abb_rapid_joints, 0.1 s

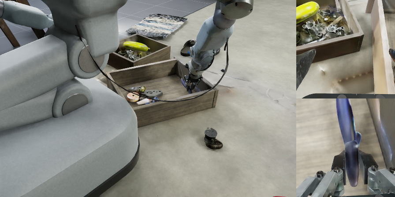R joints 5 60 -94 69 75 -19 -5, 486 -118 52, 19 29 -94, 84 -55 0, 19. L joints 119 -60 -47 -114 -25 6 15, 302 325 224, 79 -22 -57, -26 -97 1, 101. Camera -429 -732 775, 57 58 -59, 71 -70 0
T_ROB_R: MoveAbsJ [5.0,60.4,-94.4,69.0,74.8,-19.5,-5.3], vmax, fine, tool0;
T_ROB_R: g_MoveTo 18.9;
T_ROB_L: MoveAbsJ [118.6,-60.3,-47.2,-114.5,-25.4,6.2,15.1], vmax, fine, tool0;
T_ROB_L: g_MoveTo 101.4;

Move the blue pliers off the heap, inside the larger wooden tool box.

T_ROB_R: MoveAbsJ [3.9,61.2,-94.6,67.4,74.6,-18.9,-5.6], vmax, fine, tool0;
T_ROB_R: g_MoveTo 0.0;
